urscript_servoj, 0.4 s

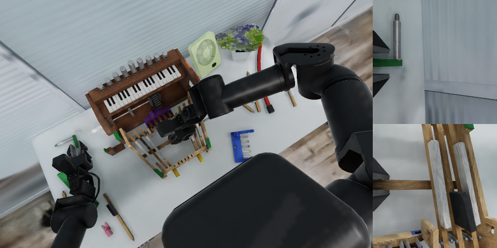R joints -66 -40 101 -105 -44 37 20, 357 -27 41, 0 50 -87, 100 -1 -1, 14. L joints -25 47 -69 -69 64 -22 19, 545 328 18, 93 -6 -37, -7 -100 0, 29. Camera 163 28 848, 26 -16 -95, -52 -85 0
servoj([-1.1440, -0.6931, 1.7640, -1.8361, -0.7660, 0.6538, 0.3560]) # right
rq_move(221) # right
servoj([-0.4370, 0.8219, -1.1993, -1.2086, 1.1211, -0.3773, 0.3252]) # left
rq_move(186) # left

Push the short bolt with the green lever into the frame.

rq_move(255) # right
servoj([-0.4371, 0.8199, -1.1995, -1.2026, 1.1183, -0.3861, 0.3244]) # left
rq_move(255) # left
